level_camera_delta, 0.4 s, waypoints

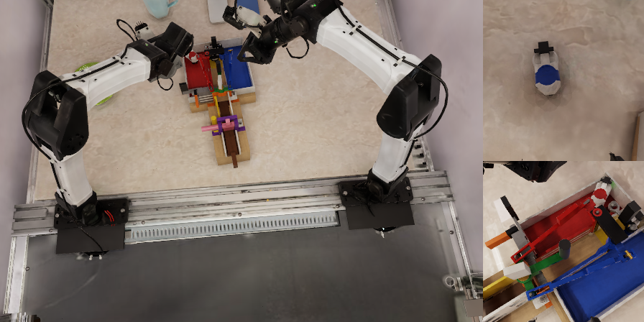R 4 709 492, -64 76 11, 34 16 93, 33. L -248 827 543, -33 75 57, 87 -1 50, 57. Camera 912, 0 96 28, 100 0 0

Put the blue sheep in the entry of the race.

R499505500498500500499 L487501504506494504501
